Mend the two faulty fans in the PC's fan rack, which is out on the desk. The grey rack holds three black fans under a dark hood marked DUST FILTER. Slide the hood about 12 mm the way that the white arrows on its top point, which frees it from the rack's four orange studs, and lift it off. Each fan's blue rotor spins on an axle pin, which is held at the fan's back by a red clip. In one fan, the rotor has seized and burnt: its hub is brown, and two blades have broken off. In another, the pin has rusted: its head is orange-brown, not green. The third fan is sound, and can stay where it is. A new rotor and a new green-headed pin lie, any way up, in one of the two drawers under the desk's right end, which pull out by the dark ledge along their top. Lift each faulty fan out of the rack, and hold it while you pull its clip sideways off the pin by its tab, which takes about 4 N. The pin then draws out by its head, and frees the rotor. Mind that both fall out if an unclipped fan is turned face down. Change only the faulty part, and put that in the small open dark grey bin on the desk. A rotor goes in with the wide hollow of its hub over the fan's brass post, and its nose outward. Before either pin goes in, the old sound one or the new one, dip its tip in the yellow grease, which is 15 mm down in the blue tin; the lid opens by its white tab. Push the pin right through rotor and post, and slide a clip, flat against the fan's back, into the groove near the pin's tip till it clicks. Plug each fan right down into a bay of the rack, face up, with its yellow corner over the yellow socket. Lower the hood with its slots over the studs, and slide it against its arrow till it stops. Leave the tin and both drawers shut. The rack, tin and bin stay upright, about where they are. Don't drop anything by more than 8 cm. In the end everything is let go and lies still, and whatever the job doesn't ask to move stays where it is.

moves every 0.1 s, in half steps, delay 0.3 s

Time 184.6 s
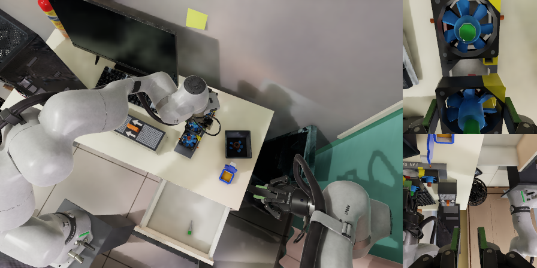C573 R545723266424561524469500405021e519626178 L495774342500600497589499454072e404653290

L509508518506498500490
L509506513
L505504506
hold
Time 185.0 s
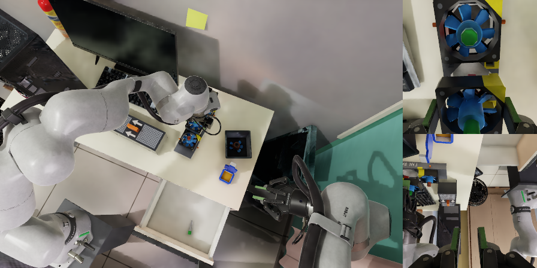C573 R544722266425561525469500405021e518625177 L495774344499600499589500455072e404654290

hold
hold
L498498499
L498498499
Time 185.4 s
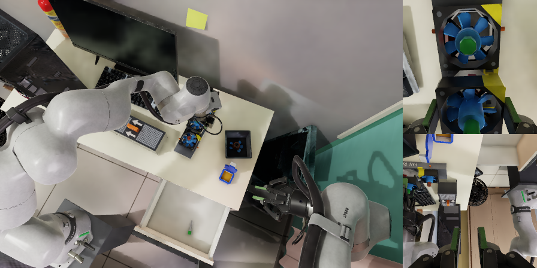C573 R544722266425561525469500405021e518625177 L496775345499600500589501455072e405655291

L498498499
L498498499
L496498499
L498498499
L498498499
L498502499
L498504499
L498512499
L499518497
L499524497
L499528496
L500528494
L500526494
L500520494
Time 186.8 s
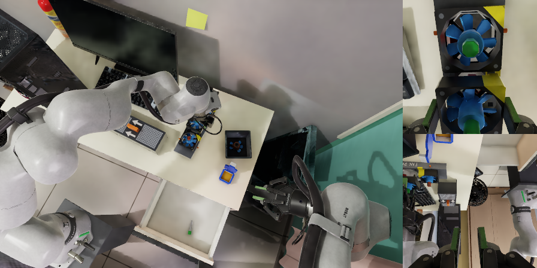C573 R544722266425561525469500405021e518625177 L496776345499600501589501455072e405655291

L501514496
L501510496
L501508496
L501508496
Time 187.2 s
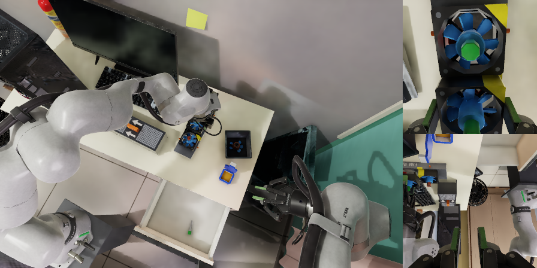C573 R544722266425561525469500405021e518625177 L496779345499600500589501455072e406656292

L501508496
L499508496
L499506497
hold
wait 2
